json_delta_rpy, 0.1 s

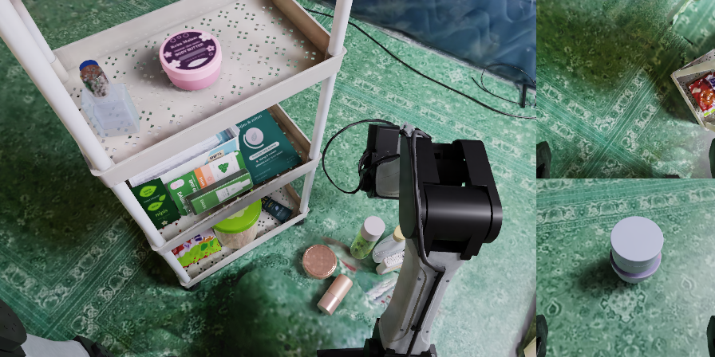R 428 -361 171, 52 -56 -64, -72 -69 2, 97. L 269 395 489, 46 -1 -89, 2 -100 2, 98. Camera -35 -34 945, 49 -2 -87, -4 -100 0

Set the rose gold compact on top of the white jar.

{"right": {"position": {"x": -17.0, "y": 18.5, "z": 6.3}, "rotation": {"roll": 0.7, "pitch": 1.5, "yaw": 4.2}, "grip": 1.00}}
